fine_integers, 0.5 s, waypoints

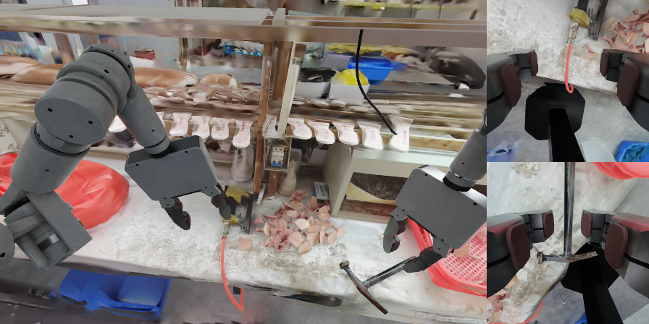R 422 -447 92, 0 0 -100, -92 -39 0, 51. L 484 103 183, 21 -19 -96, 10 -97 21, 102. Base. Camera 56 3 701, 80 0 -60, 0 -100 1
42230,-44670,9230,-26134,17396,-16,5091,48397,10301,18326,29166,1854,2925,10200,0,0,0

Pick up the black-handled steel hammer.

42226,-44707,9229,-26135,17396,-16,5248,48404,10317,18316,29163,1868,2917,10200,0,0,3
